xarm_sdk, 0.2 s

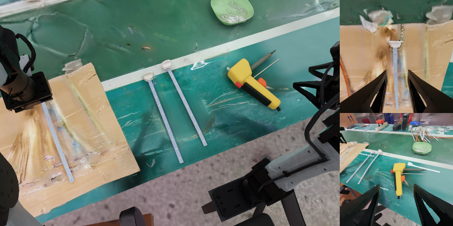R 184 -428 177, 77 36 -53, 38 -92 -8, 70. L 415 215 77, 19 2 -98, 8 -100 -1, 43. Camera 5 19 695, 37 -18 -91, -37 -93 3
right.set_servo_cartesian([183.9, -427.6, 177.3, -171.5, -57.3, 15.1])
right.set_gripper_position(608)
left.set_servo_cartesian([414.6, 214.7, 77.3, -179.4, -10.8, 4.2])
left.set_gripper_position(373)

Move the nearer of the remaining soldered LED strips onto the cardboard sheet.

right.set_servo_cartesian([183.9, -427.6, 177.3, -171.4, -57.3, 14.9])
right.set_gripper_position(611)
left.set_servo_cartesian([410.3, 154.0, 108.3, -180.0, -15.8, 4.2])
left.set_gripper_position(376)
